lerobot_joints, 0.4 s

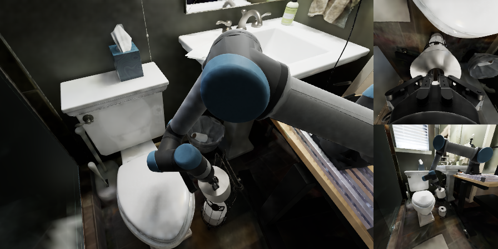R joints -201 -17 82 47 -256 144, 393 -74 542, -42 -10 -90, 30 -95 -4, 11. Camera 565 273 1275, -11 -68 -72, -99 16 0
{"j1.pos": -201.2, "j2.pos": -17.3, "j3.pos": 81.7, "j4.pos": 47.4, "j5.pos": -255.8, "j6.pos": 143.7, "grip.pos": 13}

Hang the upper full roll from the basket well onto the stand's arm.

{"j1.pos": -198.8, "j2.pos": -16.2, "j3.pos": 75.3, "j4.pos": 55.5, "j5.pos": -255.6, "j6.pos": 146.5, "grip.pos": 47}
